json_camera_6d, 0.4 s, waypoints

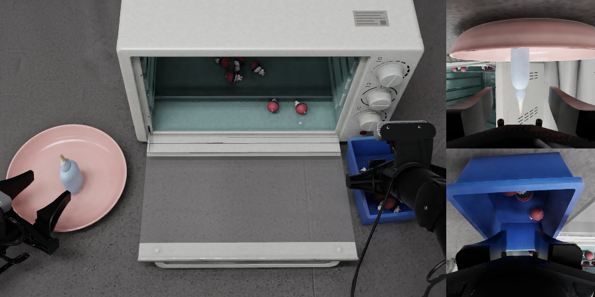R 263 31 939, -6 -18 98, -100 5 -5, 38. L -275 64 894, 50 -56 65, -85 -47 24, 65. Camera 894, 1 -48 -87
{"right": {"position": [0.263, 0.031, 0.939], "rotation": [0.043, 0.982, 0.186, -0.997, 0.054, -0.053], "gripper": 0.038}, "left": {"position": [-0.275, 0.064, 0.894], "rotation": [-0.174, 0.676, 0.716, -0.846, -0.475, 0.242], "gripper": 0.065}}

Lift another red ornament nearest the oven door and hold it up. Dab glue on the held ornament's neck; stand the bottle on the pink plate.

{"right": {"position": [0.255, 0.001, 0.899], "rotation": [0.066, 0.978, 0.196, -0.997, 0.071, -0.019], "gripper": 0.037}, "left": {"position": [-0.281, 0.067, 0.898], "rotation": [-0.177, 0.690, 0.701, -0.856, -0.460, 0.237], "gripper": 0.066}}
